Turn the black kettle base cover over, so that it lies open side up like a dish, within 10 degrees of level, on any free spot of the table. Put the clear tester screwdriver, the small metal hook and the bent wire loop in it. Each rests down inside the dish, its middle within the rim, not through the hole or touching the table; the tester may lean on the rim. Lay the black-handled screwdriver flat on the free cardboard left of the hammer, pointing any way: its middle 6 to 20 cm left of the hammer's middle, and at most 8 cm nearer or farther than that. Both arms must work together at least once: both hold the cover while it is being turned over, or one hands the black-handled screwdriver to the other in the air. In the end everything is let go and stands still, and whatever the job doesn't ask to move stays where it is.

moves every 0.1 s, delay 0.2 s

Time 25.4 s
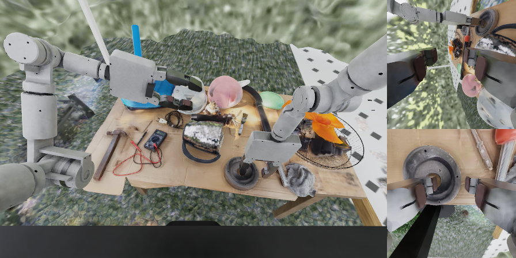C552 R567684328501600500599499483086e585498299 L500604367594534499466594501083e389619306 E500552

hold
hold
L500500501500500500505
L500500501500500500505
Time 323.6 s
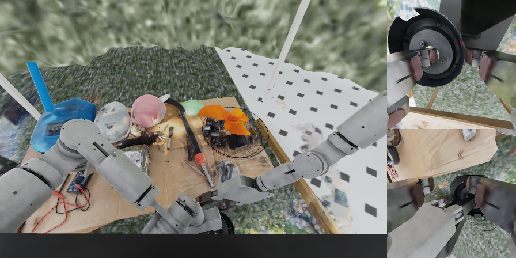C550 R515695304448585502585552495101e623538321 L513725281517599499403516481062e426586315 E500550

R499502499e492498501
R499502499
R499502500
R499502500
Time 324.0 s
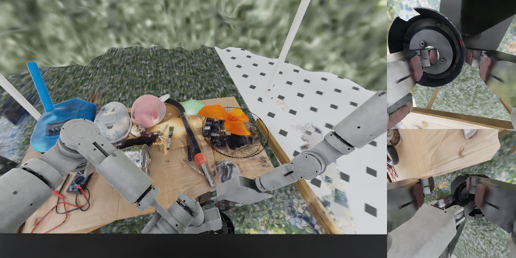C550 R515696304448585501585552495101e622539322 L513725281517599499403516481062e426586315 E500550

R499502499
R499502500
hold
R499501501
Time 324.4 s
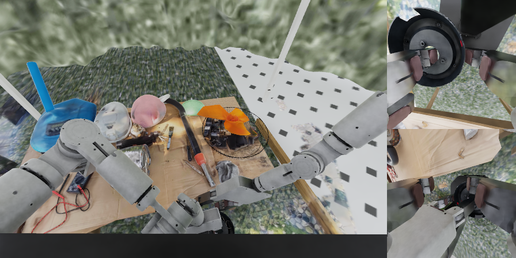C550 R514696304448585502585552495101e621539322 L513725281517599499403516481062e426586315 E500550

Re494498501
R499501501e494497501
R499500501
R499500502
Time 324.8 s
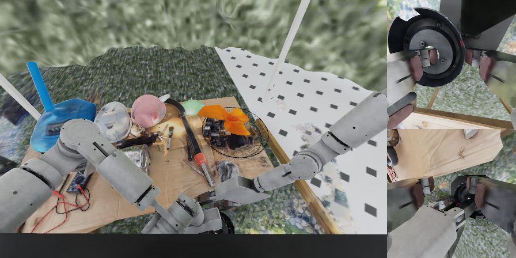C550 R514697305448585502585552495101e620539323 L513725281517599499403516481062e426586315 E500550

hold
R499499502
R499499502
R500500502
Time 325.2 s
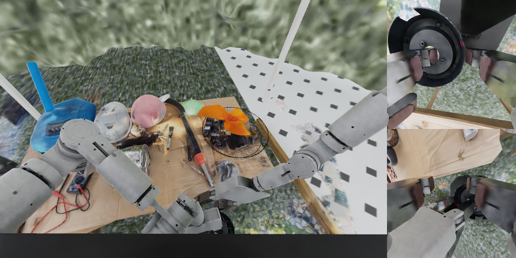C550 R514697305448585502585552495101e620539323 L513725281517599499403516481062e426586315 E500550

R500500501
R499500502
R499500502
R500500500
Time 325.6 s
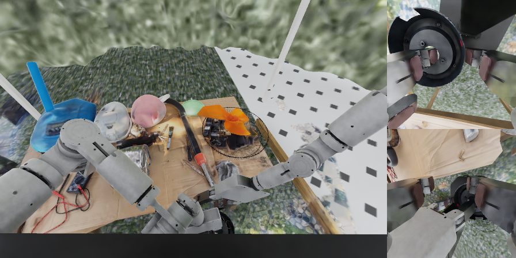C550 R513697306448585501585552495101e620539323 L513725281517599499403516481062e426586315 E500550

R500500500
hold
R500499500
R500498499
hold
R501496499 L500499501
R502493498 L500497501
R504490500 L500496501
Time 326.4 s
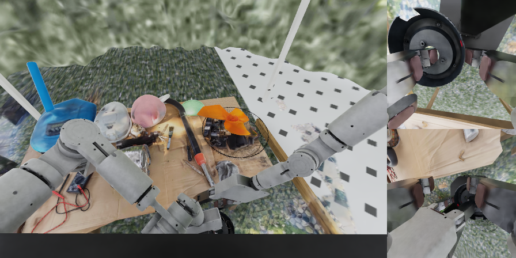C550 R513697306448585501585552495101e620538322 L514725281517599499403517481062e425587315 E500550

R506489502 L500496501e494510498
R510489508 L500495502e492514498
R515490512 L500495500
R516490514 L499494503
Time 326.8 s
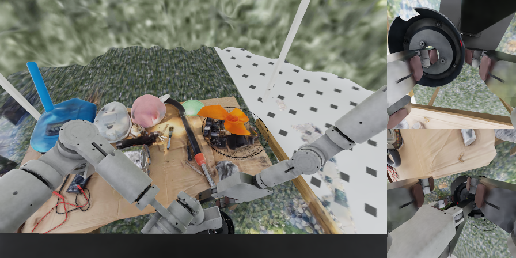C550 R516693307448585501585552495101e624536321 L513723282517599499403516481062e424587315 E500550

R516490514 L498493505
R513492512 L498492505e491509499
R510493510 L498492505e490512498
R505496505 L498494503
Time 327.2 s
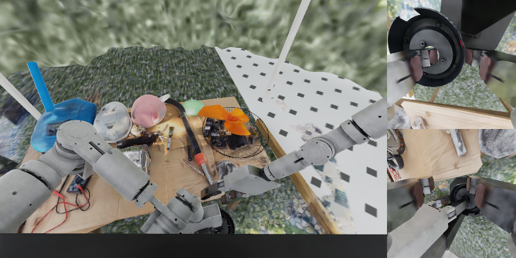C550 R522689311448585501585552495101e634534317 L513721284517599499403517481062e422588315 E500550

R501499502 L498494504
L499496502
L500498501e498505498
Le499505498
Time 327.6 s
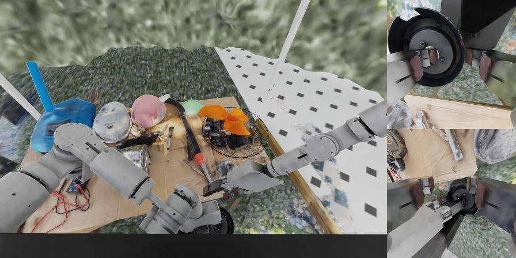C550 R524688313448585501585552495101e638534315 L512718285517598499403517481062e419591315 E500550

hold
hold
hold
R497499502 L500499501
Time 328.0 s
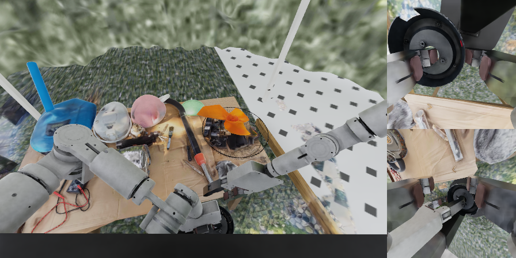C550 R524688313448585501585552495101e638534315 L512718286517599499403517481062e419591315 E500550

R493499504 L500498501
R490499507 L500498501
R487499509 L500498501e496509497
R486499509 L499498502e495512496
R487499508 L500498500
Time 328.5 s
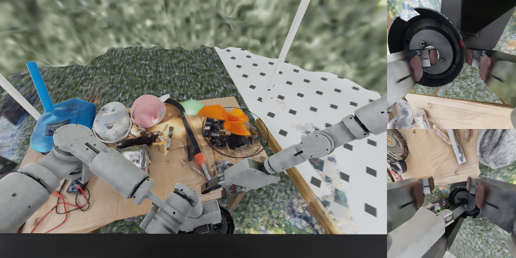C550 R521688316448585502585552496101e636534316 L512717286517599499403517481062e419592315 E500550

R487499509
R486499509 L500499502
R488500507 Le497509496
R491500505 Le497512495
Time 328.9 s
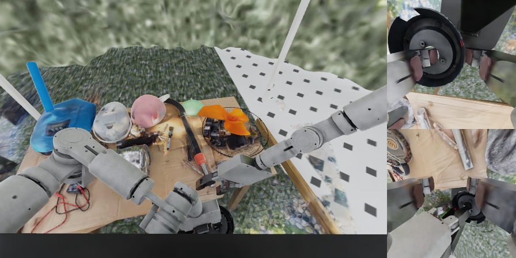C550 R515687320448585502585552496101e631535318 L512717286517598499403517481062e417594314 E500550

R496499503
hold
hold
hold
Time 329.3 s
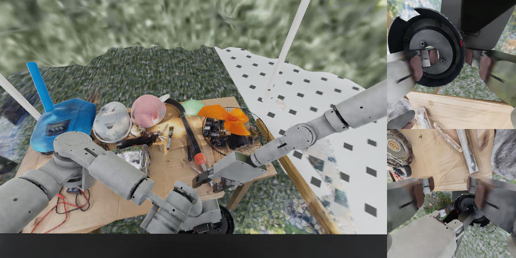C550 R512687322448585502585552496101e629535319 L512717287517598499403517481062e416597313 E500550

hold
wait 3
R495503500
R490506500 L499500500
R485509499
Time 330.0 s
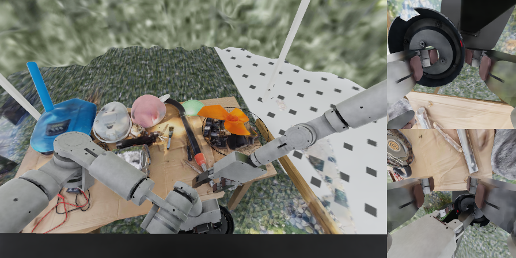C550 R512688322448585502585552496101e627536320 L512717286517599499403517481062e416597313 E500550

R483512500 L500500501
R487511500 Le498510495
R492509499 Le498512494
R496507499
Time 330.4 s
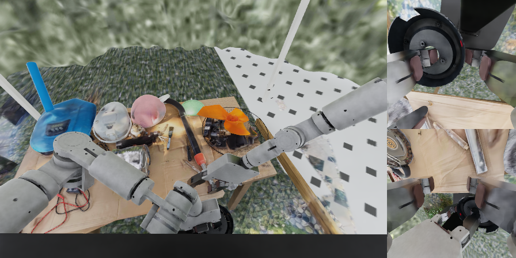C550 R506692322448585502585552496101e622538322 L512717287517599499403517481062e416597313 E500550

R499505499 L500500500
R500502500
hold
hold
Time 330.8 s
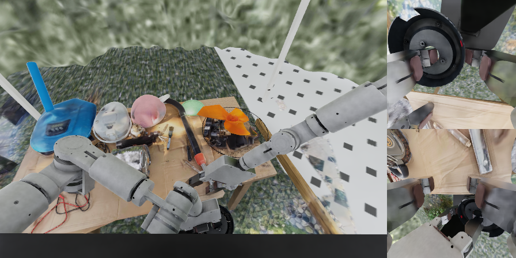C550 R504694322448585502585552496101e620541323 L512717287517598499403517481062e416600312 E500550

hold
hold
hold
hold
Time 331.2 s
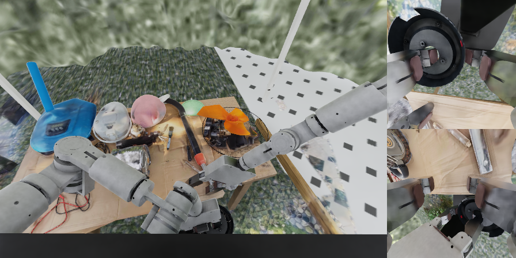C550 R504694322448585502585552496101e619541323 L512717287517599499403517481062e415600312 E500550

R501501497
R501501494
R502500488
R504500482
R505501479
R505501479
